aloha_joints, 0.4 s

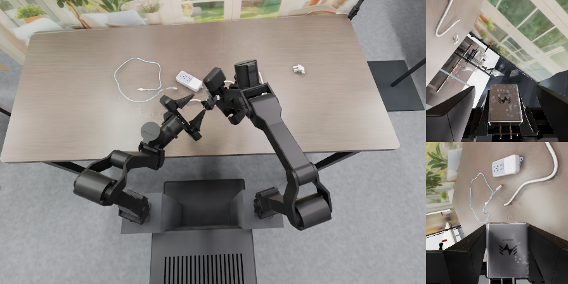R joints 16 80 67 -32 -24 66, 349 -46 211, 50 58 -65, -41 -50 -76, 38. L joints -23 95 22 79 24 -131, 338 6 181, 68 -72 10, 40 49 77, 68. Camera -34 -29 837, 34 -2 -94, -3 -100 1
[-0.398, 1.650, 0.380, 1.382, 0.415, -2.293, 0.79, 0.285, 1.394, 1.165, -0.558, -0.421, 1.154, 0.44]

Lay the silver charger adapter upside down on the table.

[-0.392, 1.649, 0.385, 1.377, 0.423, -2.287, 0.79, 0.306, 1.417, 1.156, -0.515, -0.415, 1.169, 0.28]
